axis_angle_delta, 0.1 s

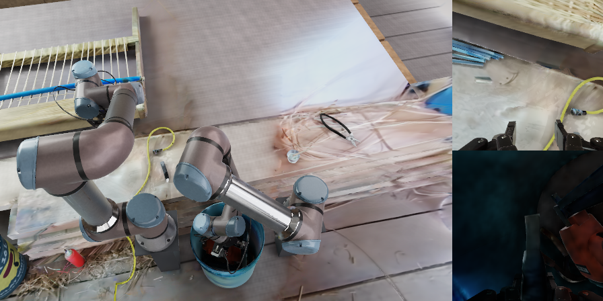R -21 -63 -142, -10 -55 -83, 55 66 -51, 31. L 423 435 250, 0 0 -100, 36 -93 0, 49. Camera -491 78 1363, 55 -7 -83, -13 -99 0

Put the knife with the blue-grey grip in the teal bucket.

right position: 0.0 0.0 -1.3; gripper: 0.0
left position: 0.0 0.0 0.0; rotation: -0.10 0.11 0.99 0.1; gripper: 5.0
